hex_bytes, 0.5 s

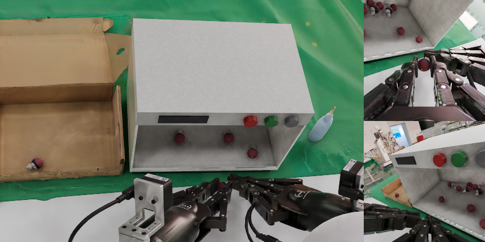R 207 777 386, -75 43 50, 64 30 71, 0. L 178 769 370, 59 43 68, 80 -45 -40, 18. Camera 886, 12 83 54, 99 -14 0

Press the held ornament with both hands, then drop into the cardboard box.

7FC8EF784806800803FFF89061268C93A84F7E7F53
